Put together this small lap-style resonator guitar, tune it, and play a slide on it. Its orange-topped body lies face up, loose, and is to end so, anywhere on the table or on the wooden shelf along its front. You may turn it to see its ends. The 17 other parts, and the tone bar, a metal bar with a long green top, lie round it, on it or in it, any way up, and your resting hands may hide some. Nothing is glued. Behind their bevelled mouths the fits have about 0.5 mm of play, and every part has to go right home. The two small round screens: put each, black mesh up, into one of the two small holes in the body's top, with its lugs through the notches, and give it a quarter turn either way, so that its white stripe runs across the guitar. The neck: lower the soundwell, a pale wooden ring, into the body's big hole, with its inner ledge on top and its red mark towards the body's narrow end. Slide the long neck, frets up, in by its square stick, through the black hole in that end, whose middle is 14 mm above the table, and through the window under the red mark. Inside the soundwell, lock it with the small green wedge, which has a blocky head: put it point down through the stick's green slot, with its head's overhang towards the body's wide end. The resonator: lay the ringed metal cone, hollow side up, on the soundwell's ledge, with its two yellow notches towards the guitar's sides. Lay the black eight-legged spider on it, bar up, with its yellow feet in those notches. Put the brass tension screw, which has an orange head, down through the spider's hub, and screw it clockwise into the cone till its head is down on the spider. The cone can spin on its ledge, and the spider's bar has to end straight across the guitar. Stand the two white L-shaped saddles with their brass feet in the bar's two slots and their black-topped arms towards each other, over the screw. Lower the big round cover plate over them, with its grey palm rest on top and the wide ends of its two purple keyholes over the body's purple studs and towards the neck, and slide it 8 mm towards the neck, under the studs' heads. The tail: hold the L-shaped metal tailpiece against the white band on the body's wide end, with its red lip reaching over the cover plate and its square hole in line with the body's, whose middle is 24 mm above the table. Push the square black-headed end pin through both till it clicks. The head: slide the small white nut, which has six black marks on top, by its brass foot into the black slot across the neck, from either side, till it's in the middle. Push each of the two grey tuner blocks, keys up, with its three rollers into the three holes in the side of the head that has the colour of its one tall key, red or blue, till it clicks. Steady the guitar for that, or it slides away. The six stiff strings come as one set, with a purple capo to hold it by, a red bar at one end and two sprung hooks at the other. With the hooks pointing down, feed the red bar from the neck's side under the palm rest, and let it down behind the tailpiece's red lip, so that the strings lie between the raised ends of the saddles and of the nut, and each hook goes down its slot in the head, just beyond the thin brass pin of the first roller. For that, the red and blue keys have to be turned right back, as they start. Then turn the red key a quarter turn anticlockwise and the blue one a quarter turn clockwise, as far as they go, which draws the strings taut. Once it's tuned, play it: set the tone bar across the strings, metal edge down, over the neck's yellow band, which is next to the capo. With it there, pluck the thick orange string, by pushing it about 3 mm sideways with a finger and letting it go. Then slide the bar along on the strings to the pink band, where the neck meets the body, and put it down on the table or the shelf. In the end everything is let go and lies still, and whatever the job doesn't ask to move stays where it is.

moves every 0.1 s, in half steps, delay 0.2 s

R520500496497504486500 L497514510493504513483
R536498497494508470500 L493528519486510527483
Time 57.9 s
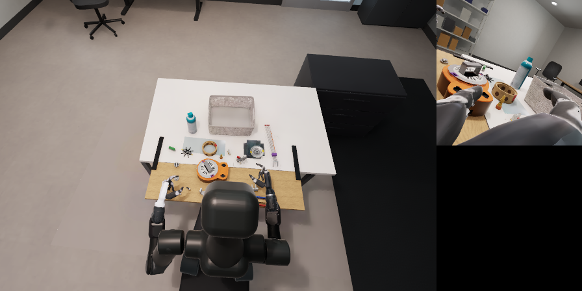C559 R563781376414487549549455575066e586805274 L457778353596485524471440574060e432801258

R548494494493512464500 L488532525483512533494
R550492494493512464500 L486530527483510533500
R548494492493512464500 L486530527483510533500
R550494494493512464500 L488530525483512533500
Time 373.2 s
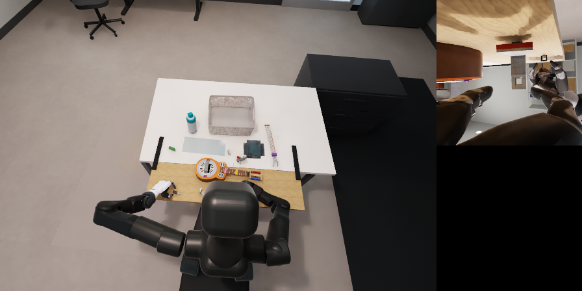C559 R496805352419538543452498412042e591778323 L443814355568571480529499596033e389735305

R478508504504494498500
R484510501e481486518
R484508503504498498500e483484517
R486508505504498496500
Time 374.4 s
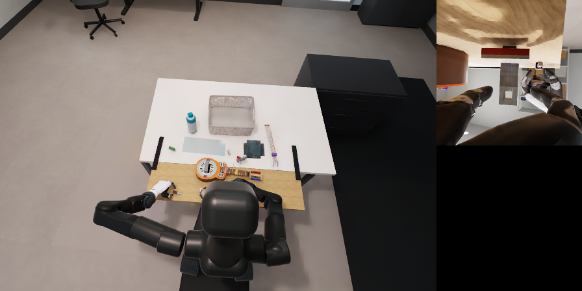C559 R489809353418539541457504410042e582776328 L443814355568571480529499596033e389735305

R490510505 L504514500500496500500
R489510507502496498500 L502516500
R488510505 L506514500
R489508507 L506514500
R490506503 L504512500
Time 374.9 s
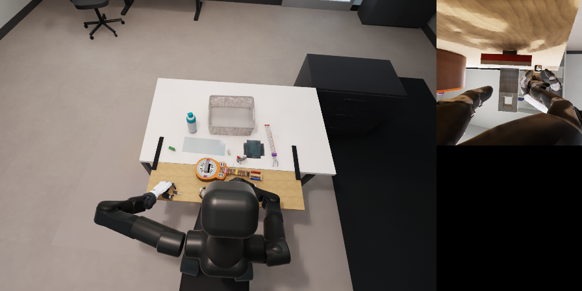C559 R487811354417540540459505409042e579776329 L444816354568571480529499596033e389737305

R492504503 L502510500
R494504502 L500508502
R496504502 L500506502
L498504502
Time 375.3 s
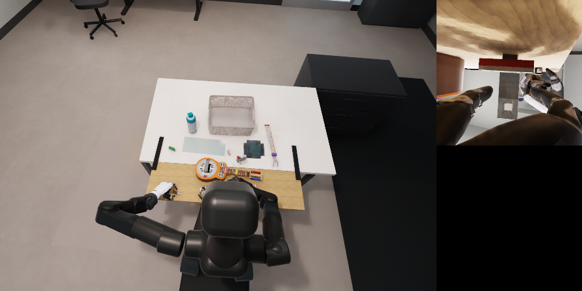C559 R486812355417540540459505409042e577776329 L445817354568570480528499596033e390738306

hold
hold
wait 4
R500498502500500502464 L500500502500498500475
R498496502498500502464 L500498502500500498475
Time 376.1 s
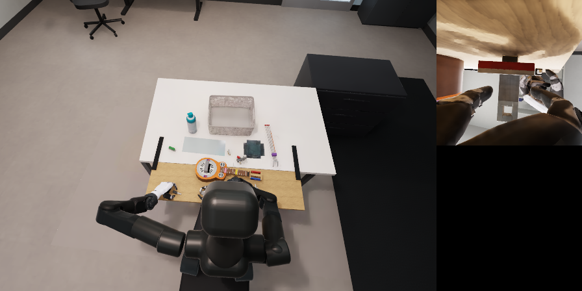C559 R485812355417540539459506409042e576777329 L445818354568571481528499596033e390739306

R498498502498502500489 L502498502500500498495
R498500502500502500493 L500498502500500500495
R500500500500500500493 L502498500500500500495
R500500500498500500492
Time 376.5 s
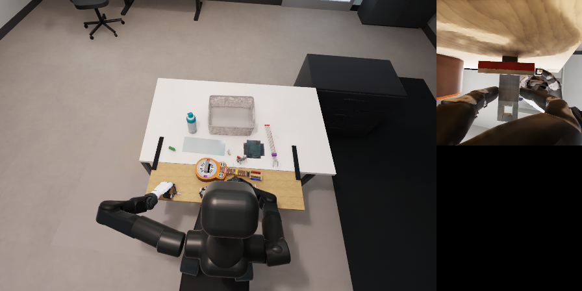C559 R485812355417539540459506409021e576777329 L445818355568571481528499596015e390739306

hold
hold
hold
hold
